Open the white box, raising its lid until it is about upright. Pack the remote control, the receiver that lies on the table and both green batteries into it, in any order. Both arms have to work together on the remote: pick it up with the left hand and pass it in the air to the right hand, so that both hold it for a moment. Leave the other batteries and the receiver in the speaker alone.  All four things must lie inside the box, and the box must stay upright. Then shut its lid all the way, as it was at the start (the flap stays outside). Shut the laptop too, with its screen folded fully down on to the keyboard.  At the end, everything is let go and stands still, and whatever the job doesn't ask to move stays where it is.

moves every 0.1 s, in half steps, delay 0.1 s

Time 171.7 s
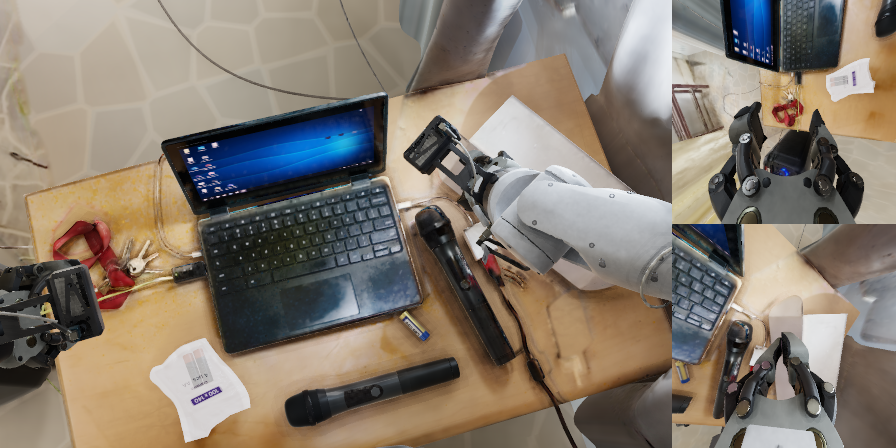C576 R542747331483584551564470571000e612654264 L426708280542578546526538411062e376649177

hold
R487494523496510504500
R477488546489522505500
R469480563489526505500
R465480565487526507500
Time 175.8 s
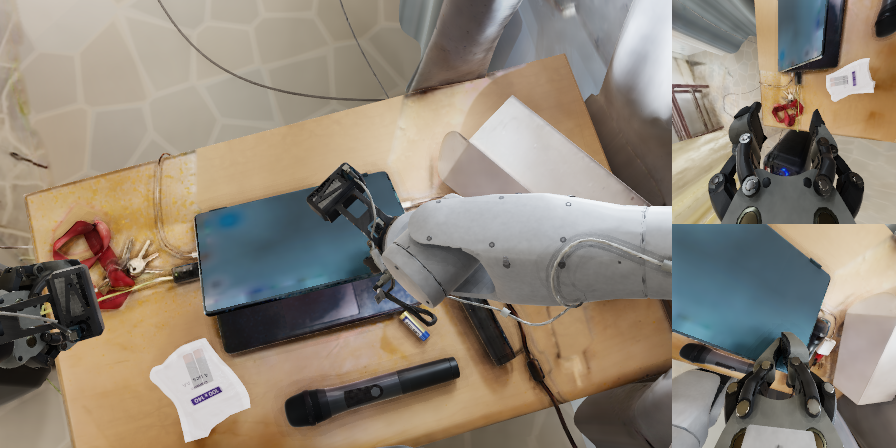C576 R511746304481595526570494571000e592648276 L426708280542578546526538411062e376649177

R513568455
R510564461
R509544473
R506538481
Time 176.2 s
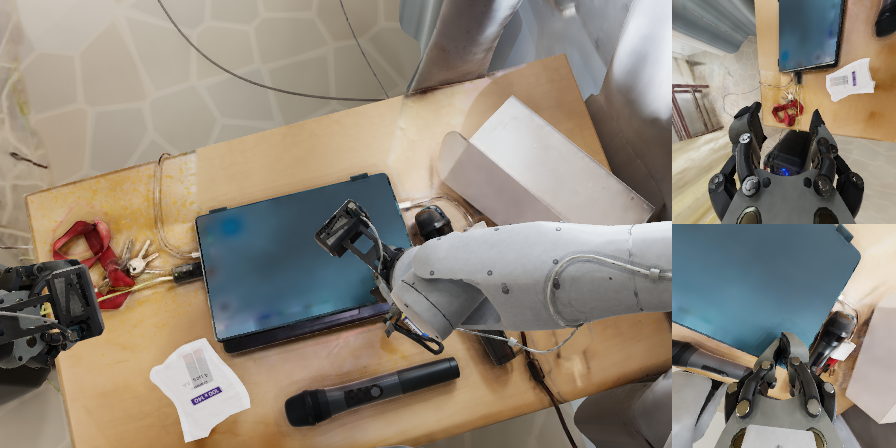C576 R513758297480595526568494573000e592654277 L426708280542578546526538411062e376649177

R504536486
R504536484
R503528488
R503522492e483498506
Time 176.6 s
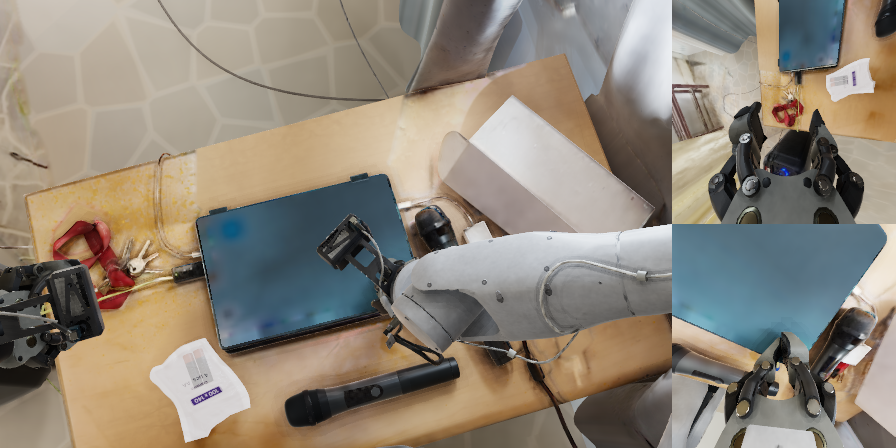C576 R514764294480595525567495574000e591657278 L426708280542578546526538411062e376649177

R503520494e481494508
R502516496
R500514498
R502516496
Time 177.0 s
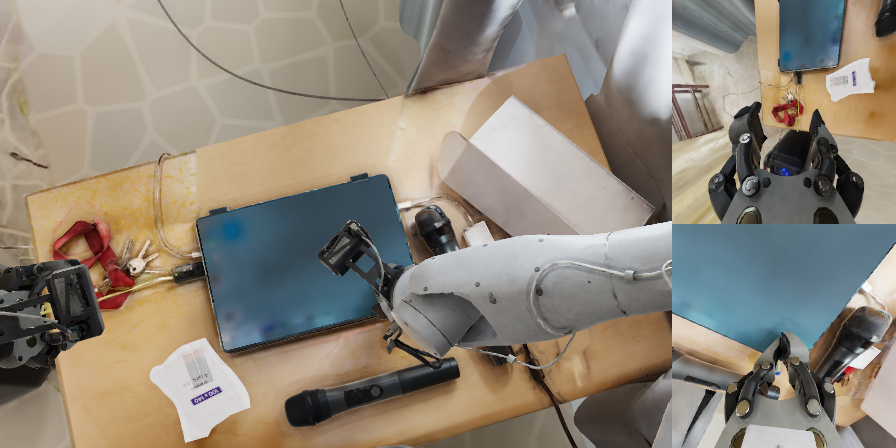C576 R514768293480595525567495574000e589657279 L426708280542578546526538411062e376649177

R502518496
R502512496e483492506
R502506496e483488504
hold
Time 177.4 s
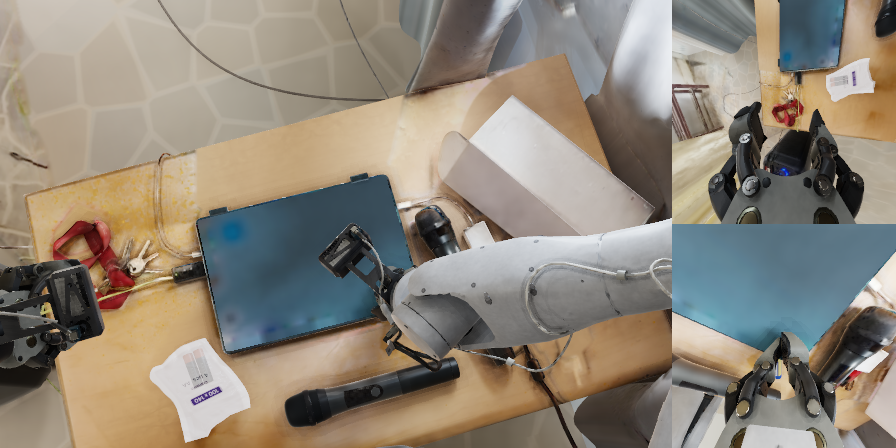C576 R514770293480595525568495573000e587658279 L426708280542578546526538411062e376649177

hold
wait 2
R502478502
R499454506
R493434513502500502540
